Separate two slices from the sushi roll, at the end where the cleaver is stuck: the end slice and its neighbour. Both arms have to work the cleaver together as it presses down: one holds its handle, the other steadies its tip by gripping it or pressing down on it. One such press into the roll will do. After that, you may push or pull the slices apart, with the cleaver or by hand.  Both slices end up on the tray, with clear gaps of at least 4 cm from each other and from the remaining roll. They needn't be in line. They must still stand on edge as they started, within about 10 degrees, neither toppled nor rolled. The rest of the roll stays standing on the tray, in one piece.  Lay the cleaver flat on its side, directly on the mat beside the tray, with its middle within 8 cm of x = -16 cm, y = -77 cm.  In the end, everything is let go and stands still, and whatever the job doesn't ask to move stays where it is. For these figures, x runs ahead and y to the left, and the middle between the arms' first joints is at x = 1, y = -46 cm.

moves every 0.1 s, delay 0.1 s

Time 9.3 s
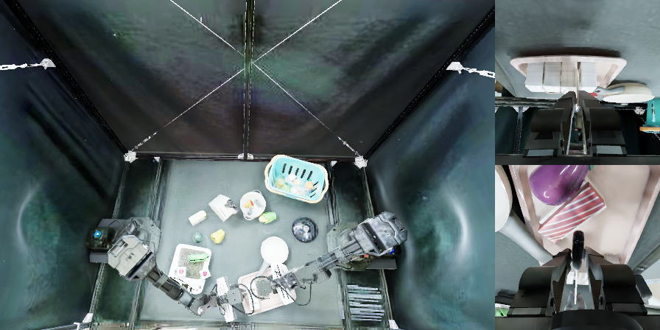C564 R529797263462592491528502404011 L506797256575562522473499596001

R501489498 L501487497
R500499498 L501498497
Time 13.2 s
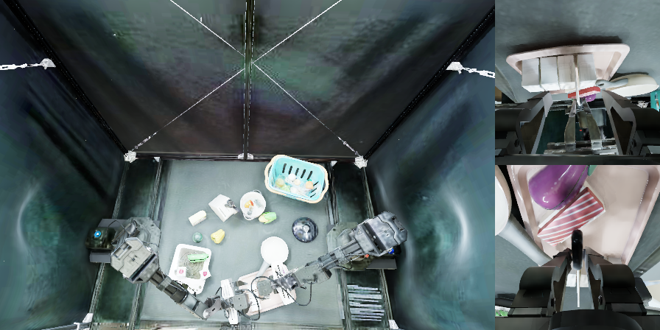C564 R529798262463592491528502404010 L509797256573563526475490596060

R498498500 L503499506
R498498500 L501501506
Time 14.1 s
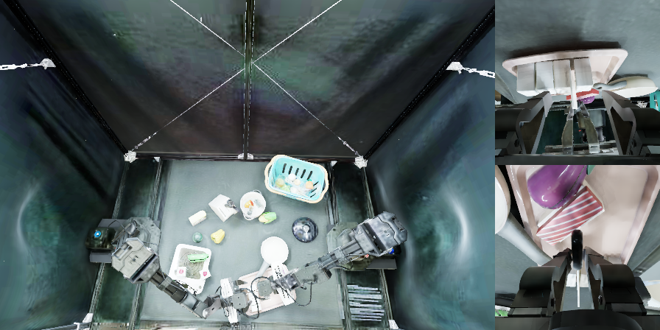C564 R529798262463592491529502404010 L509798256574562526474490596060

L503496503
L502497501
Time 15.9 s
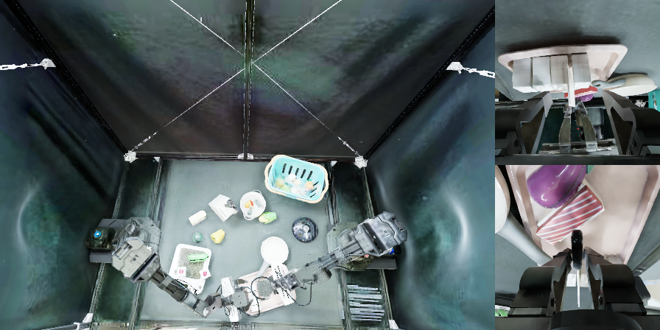C564 R529798262463592491529502404010 L510797257575561526473492596060

L496517501
L494521502502500503500
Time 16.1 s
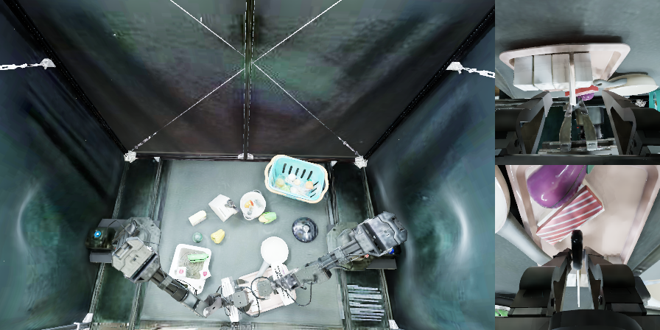C564 R529798262463592491529502404010 L510798257575560526473493596060

R499500503 L494519503503500503500
R498500506 L495516503503500502500
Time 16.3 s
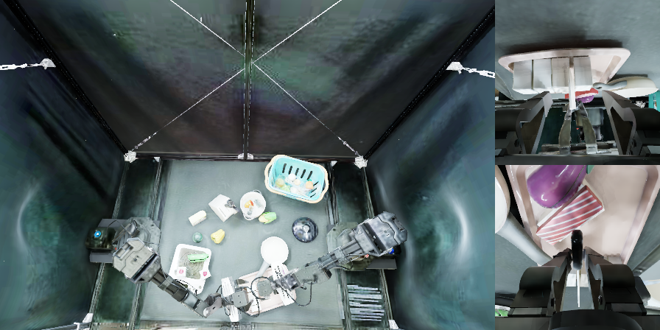C564 R529798262463592491529502404010 L510799257575561526473492596060

R497500509500501500490 L495514502502500502500
R496500512 L495513501502500503500
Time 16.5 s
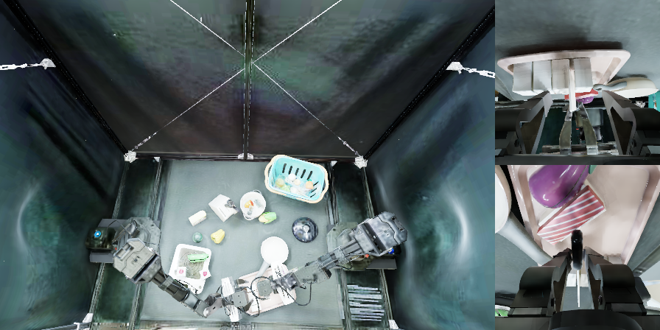C564 R529798263463592491529502404010 L510799257575560526473493596060

R495499512499503501490 L494514502502500503500
R497500509499503500490 L495513501502501503500
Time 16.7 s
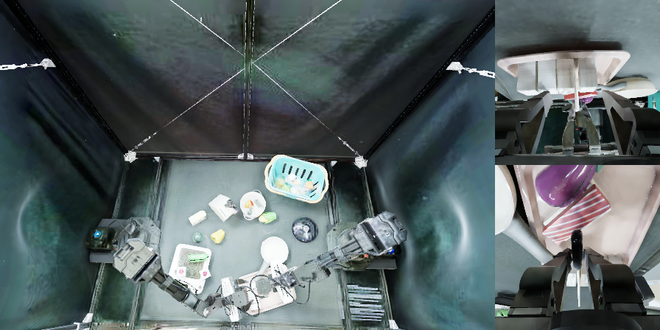C564 R528798264462592490529502404010 L510799257575560527472492596060

R497499511500504500490 L495513502502501503500
R497500513500505500490 L496511501
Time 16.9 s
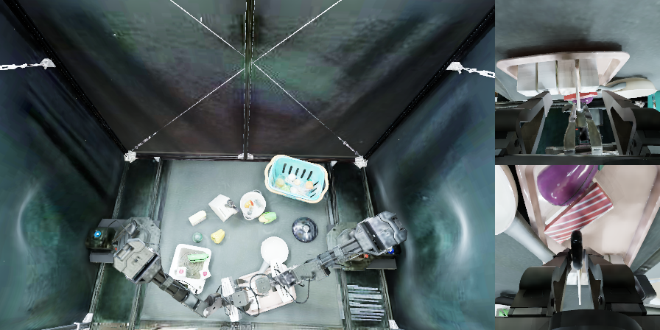C564 R528798264462592490528501404010 L510800257575560527472492596060

R496500514500506500490 L495511501
R498501511500505500490 L496511501
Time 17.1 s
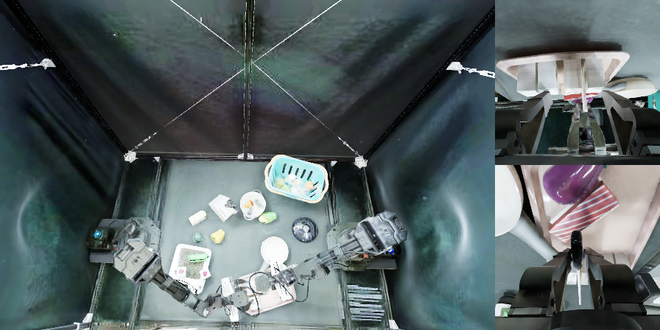C564 R527797267461592492525501403010 L510800257575560527472492596060

R501502505 L496511501
R502502502 L496511501
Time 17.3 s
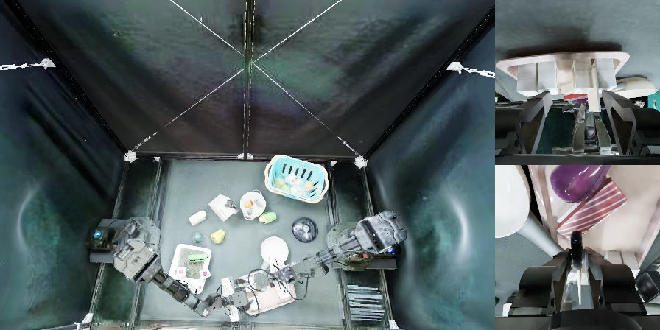C564 R526797268461592492523502403010 L510800257575560527473492596060

R503503502 L496510501
R503503502 L496510501
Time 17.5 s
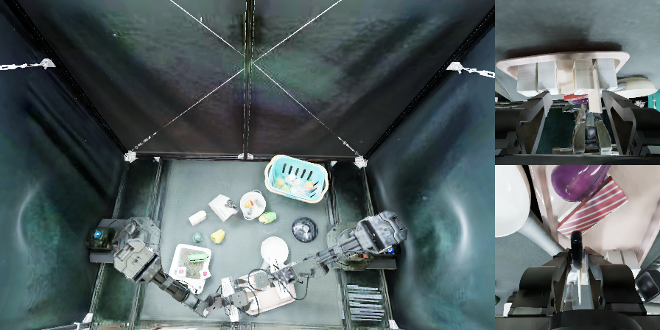C564 R526797268461592492523502403010 L510800257575560527473492596060

R503502502 L496510501
R502502501 L496510501
R501501501 L496510501
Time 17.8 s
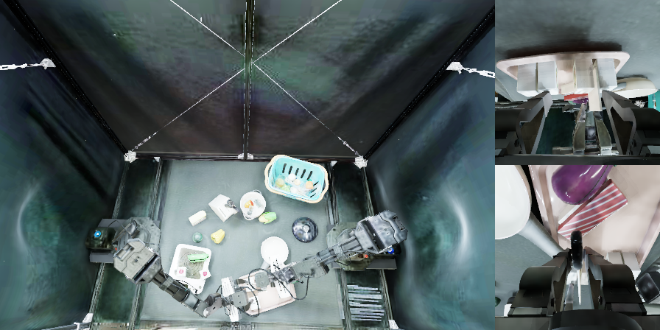C564 R527798268461592492523502403010 L510800257575560527473492596060

L497509501
L497509501
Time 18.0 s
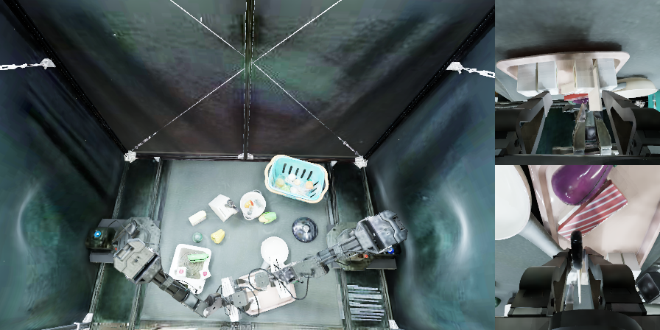C564 R527798268461592493522502403010 L510800257575560527473492596060

L496510501
L496509500
L497509501
L497509501
L496510501
R500501500 L496510501497500501500
R501502500 L496510502492500499500
L496510502488501499500
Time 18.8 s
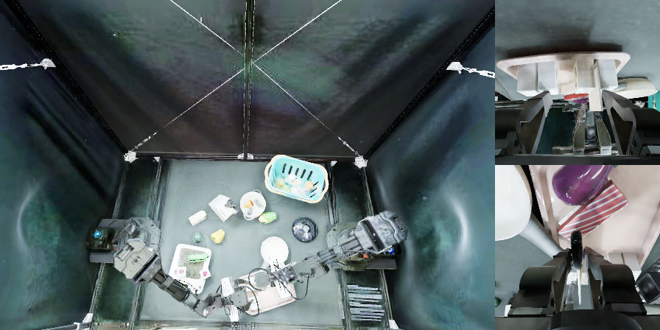C564 R527798268461592493522502403010 L510800257576560525472496596060

L496509502488501499500
L496508503492501500500
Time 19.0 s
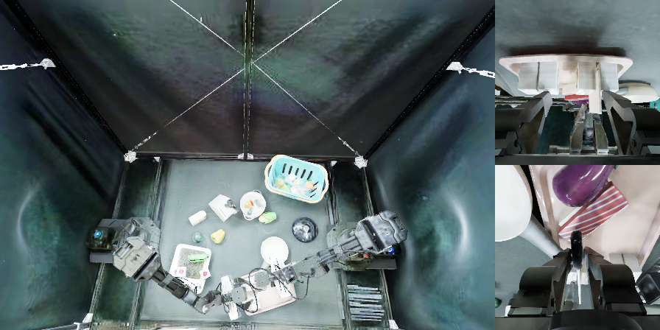C564 R527798268461592493522502403010 L510800257578560519473503596060

L496509502496500501500
R501501497 L496509503498499502500
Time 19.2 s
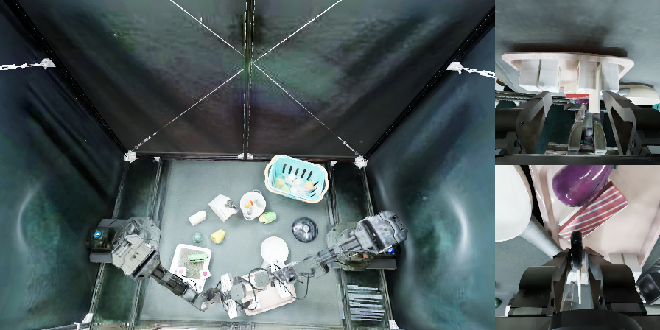C564 R527798268461592493522502403010 L510800257579559517474506597060

R502501494 L496510502498499503500
R501501492 L496510503498499503500
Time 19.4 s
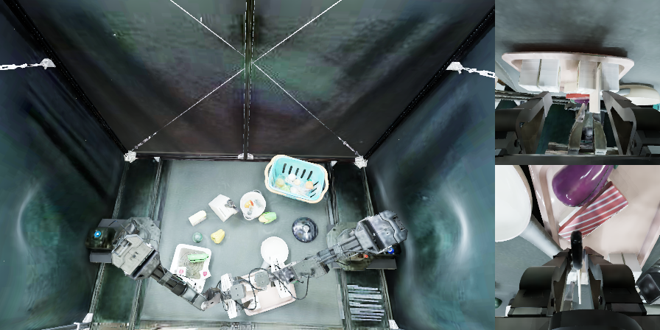C564 R527798268461592493522502402010 L510800257579559517475506597060

R502501490 L496510503498498503500
R503500488 L497510502499498502500
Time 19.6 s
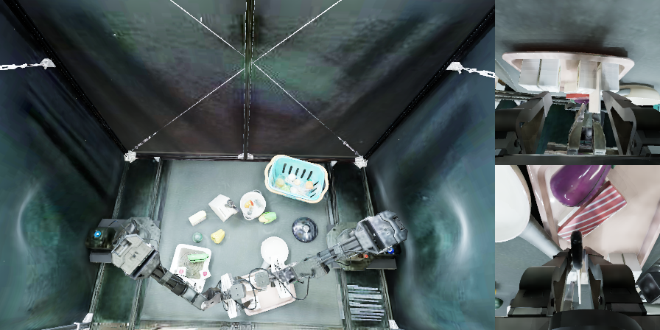C564 R527798268461592493520502402010 L510800257578560517475506597060

R503500488 L496510503499498502500
R503500489 L496510503499498502500
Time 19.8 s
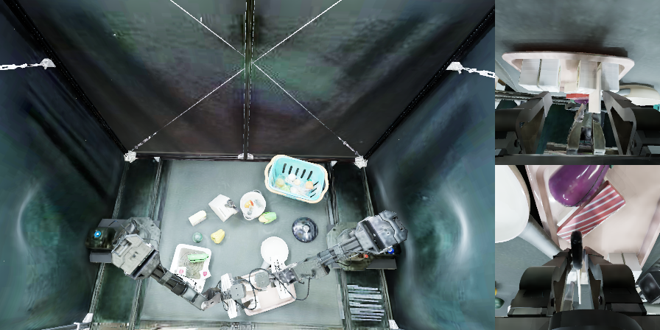C564 R527798268461592494520502402010 L510800257579560517475506597060

R502500489500497499490 L496509503499498502500
R502500489500497499490 L496509503499498503500
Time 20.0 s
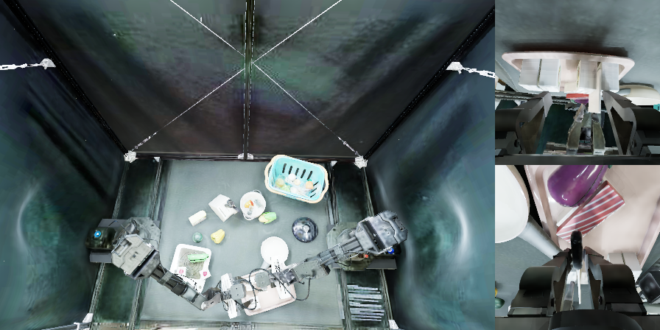C564 R527798268461592494519502402010 L510800257579559517475506597060

R503501489500497499490 L496510503499498503500
R502501489500496500490 L496509503498498502500
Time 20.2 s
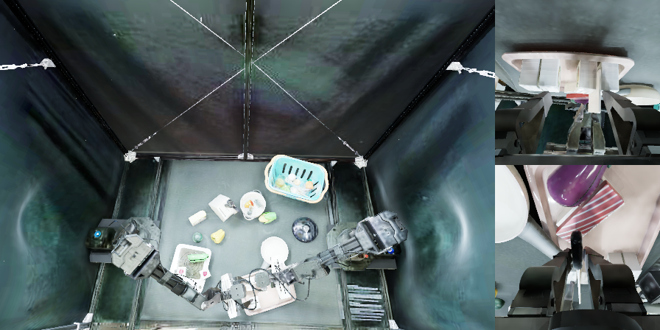C564 R527798268461592494519502402010 L510800257578560517475505597060

R502501490500497500490 L496510503498498502500
R502500491500497500490 L496509503498498502500
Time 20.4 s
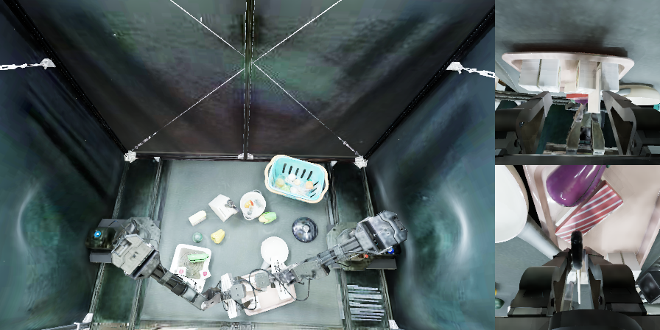C564 R527798267461592494520502402010 L510800257579559517475506597060

R502500493 L496510503499498503500
R501500495 L496509503499498502500
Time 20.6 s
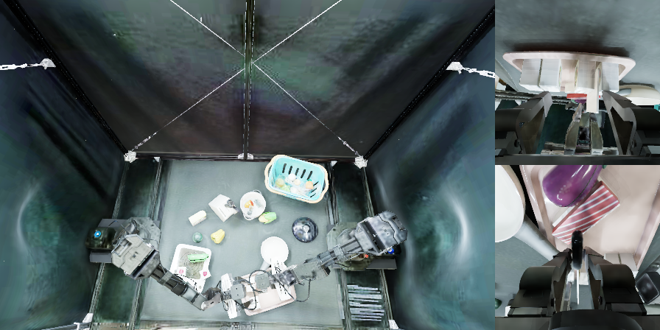C564 R528798265461592493522502402010 L510800257579560517475506597060

L496509503499498502500
R496500508 L496509503499498502500
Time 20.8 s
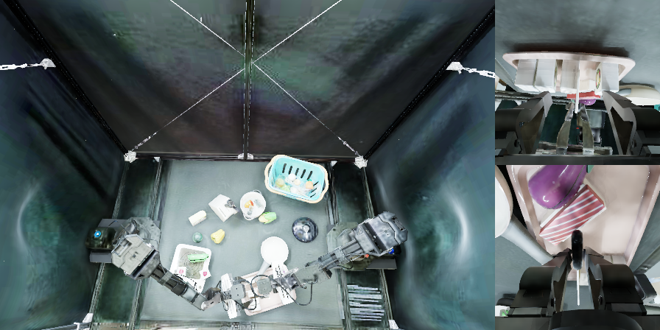C564 R529798263462592492525502403010 L510800257579560517475506597060

R496500508 L496509504499498503500
R496500508 L496509504499498503500
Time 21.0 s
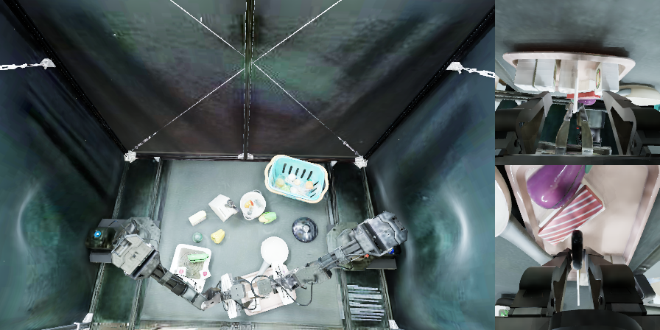C564 R529798263462592492525502403010 L510800257579560517475506597060

R497500506 L496510504499498502500
R498499504 L496510504498497502500
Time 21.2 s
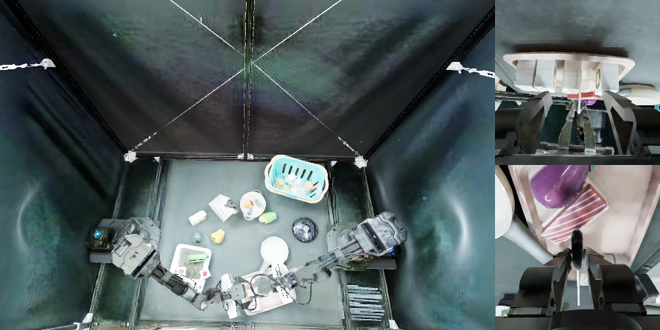C564 R528798264462592492523502403010 L510800257579560517475506597060

R499499502 L497509503498498502500
L496509503499498502500
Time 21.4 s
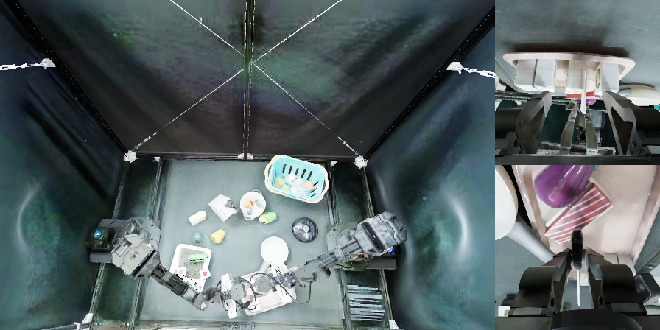C564 R528798265462592493523502403010 L510800257579560517475506597060

L496510503499498502500
L496509503499498502500
L496509504499498502500
L496509503499498502500
L496510503499498503500
R502489500 L500493502499498503500
R504478501 L504477500499498502500
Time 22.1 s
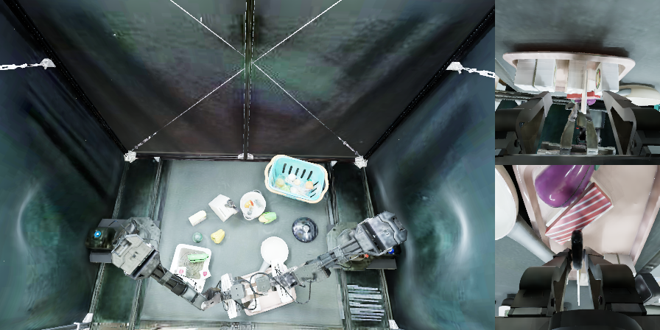C564 R528798265462592493523502403010 L510800257578561517475505597060

R512470502 L505474501498497501500
R520468502 L508470501497498499500
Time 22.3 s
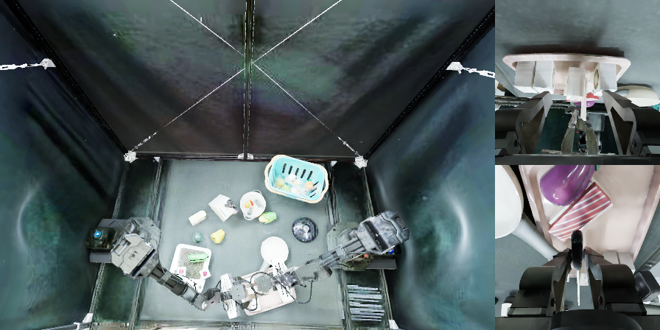C564 R529793266462592493522502402010 L509799257575563518474503597060

R531477499500501500490 L515472500497498497500
R541489494 L521475499498499497500
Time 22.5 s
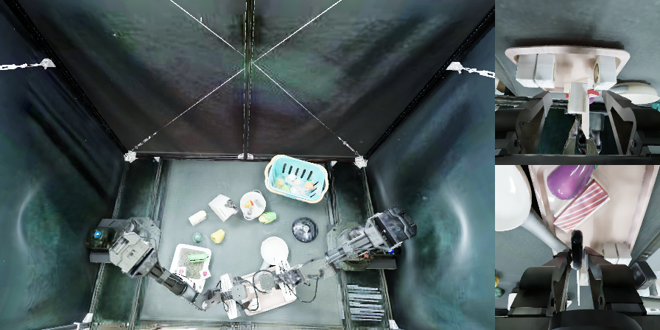C564 R533787266461592493521502402010 L510796257575564518474504597060

R536497492 L520480498499499497500
R534502487500500500490 L522485496499499498487
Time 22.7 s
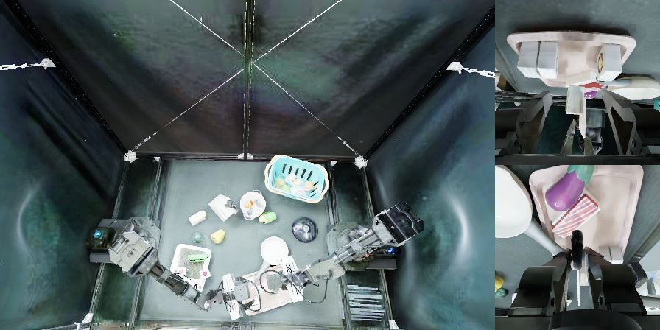C564 R539786264461592493521502402010 L513793256576563517474504597060

R536505485500502500490 L524489495500499498487
R535507483501501499490 L524491494500500498492
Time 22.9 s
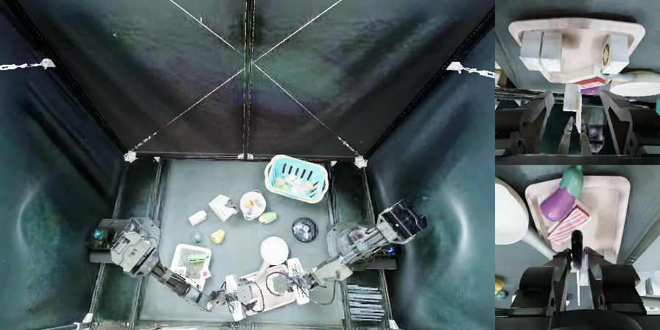C564 R544786262460591494517501402010 L516793255576563517475504597049

R531514484 L529491493501500499487
R527523487502501499490 L534492491502500499488
